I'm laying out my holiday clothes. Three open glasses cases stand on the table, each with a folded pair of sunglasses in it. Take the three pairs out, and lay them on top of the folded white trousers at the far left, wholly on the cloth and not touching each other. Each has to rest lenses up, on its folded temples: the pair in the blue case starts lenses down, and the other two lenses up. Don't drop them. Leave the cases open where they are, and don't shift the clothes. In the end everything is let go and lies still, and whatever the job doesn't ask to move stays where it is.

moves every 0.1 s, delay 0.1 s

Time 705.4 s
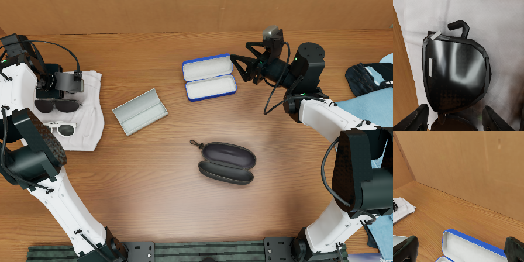C569 R528648365425513564566523572068 L388687361490592539501539408041

L494436480510497505500
L496456482507498503500
L498478486503498501500
L498489490
L498490492
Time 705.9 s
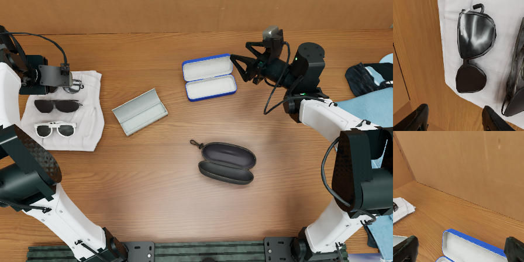C569 R528648365425513564566523572068 L387669357486587547500547412041

L497489492
L497489492
L497488493
L497487495
L499489497
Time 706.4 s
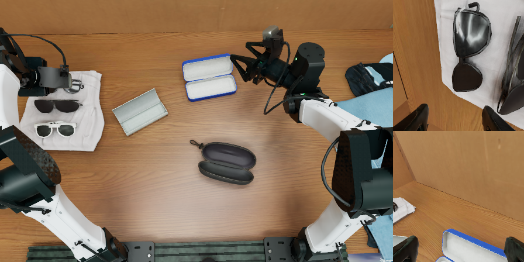C569 R528648365425513564566523572068 L387669355485587547501547412041

L500494498
hold
L500503500
L500503500
L500503500
